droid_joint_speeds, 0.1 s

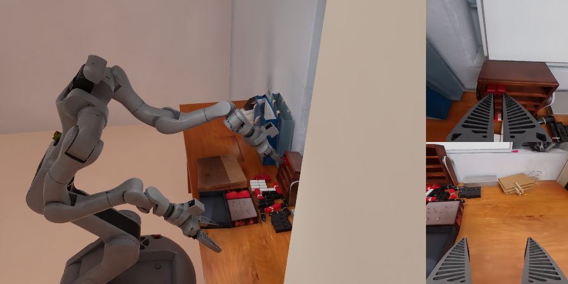R joints -88 0 0 -146 0 -60 -1, 424 -228 88, 74 0 -67, 0 -100 0, 119. L joints 13 -3 10 -78 -38 67 44, 762 139 172, 66 8 -74, 10 -99 -1, 15. Base. Camera 296 -1362 1328, 8 82 -56, 100 -10 0

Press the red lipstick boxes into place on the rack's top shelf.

[0.00, 0.00, 0.00, 0.00, 0.00, 0.00, 0.00, 0.01, 0.00, -0.01, -0.01, 0.00, 0.03, 0.00, -0.01, 0.88, 0.000, 0.000, 0.00]
